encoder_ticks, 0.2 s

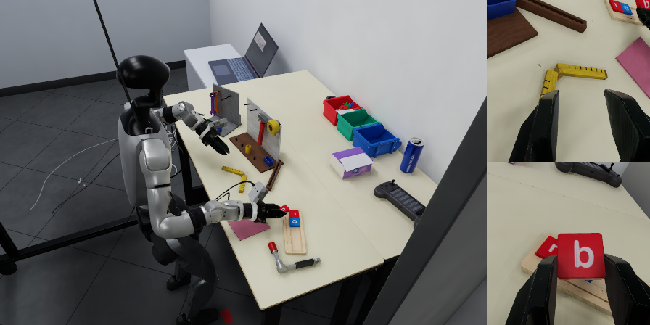R joints 1 -34 0 -12 17 18 -13, 335 -275 54, 96 -16 -23, -8 -94 34, 31. L joints -25 41 -11 -31 -96 59 27, 264 30 91, 49 -70 -52, -56 -71 43, 34. Camera -80 -961 913, 30 71 -64, 92 -39 0
2061,1666,2053,1915,2246,2250,1905,31,1769,2519,1917,1693,955,2722,2350,34

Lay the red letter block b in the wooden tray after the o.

1957,1636,1936,1906,2431,2564,1891,0,1629,2521,1795,1750,962,2826,2453,32
